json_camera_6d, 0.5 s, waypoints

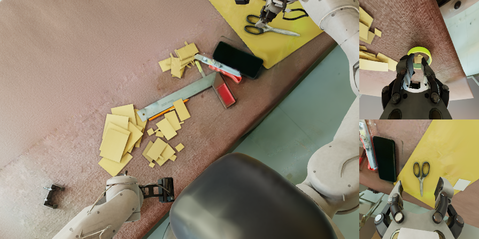R 256 -335 1152, -25 12 96, 25 -95 19, 85. L -133 235 1093, 0 19 98, 9 98 -19, 15. Camera 1173, 0 -19 -98
{"right": {"position": [0.256, -0.335, 1.152], "rotation": [-0.933, -0.292, -0.211, 0.255, -0.949, 0.187], "gripper": 0.085}, "left": {"position": [-0.133, 0.235, 1.093], "rotation": [0.996, -0.092, 0.021, 0.095, 0.978, -0.188], "gripper": 0.015}}

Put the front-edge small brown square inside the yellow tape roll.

{"right": {"position": [0.256, -0.336, 1.152], "rotation": [-0.933, -0.292, -0.211, 0.255, -0.949, 0.186], "gripper": 0.086}, "left": {"position": [-0.163, 0.250, 1.125], "rotation": [0.985, -0.172, 0.034, 0.175, 0.967, -0.187], "gripper": 0.000}}
